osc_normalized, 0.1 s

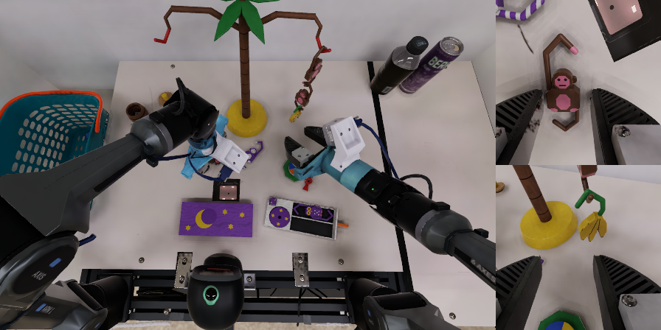R 352 -144 87, 69 51 -51, 51 -85 -16, 48. L 324 78 18, 1 6 -100, -87 50 2, 42. Camera 140 -27 583, 28 1 -96, 1 -100 -1

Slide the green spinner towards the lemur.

[0.000, 0.000, 0.000, 0.000, 0.000, 0.000, -0.01, 0.000, 0.000, 0.000, 0.000, 0.000, 0.000, 0.28]
